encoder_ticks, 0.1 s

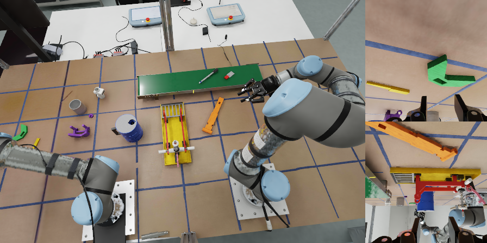R joints 49 -78 105 -61 -52 23, 434 -348 216, -12 90 -43, -99 -13 1, 38. L joints -16 -151 -37 -119 62 -30, 431 974 75, 30 -64 -71, 91 42 0, 37. Camera -36 -11 1019, 42 -3 -91, -11 -99 -2
2605,1164,3245,1357,1458,2307,38,1867,327,1628,691,2755,1709,37

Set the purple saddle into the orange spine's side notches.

2605,1164,3245,1357,1458,2307,38,1863,338,1581,735,2752,1706,58
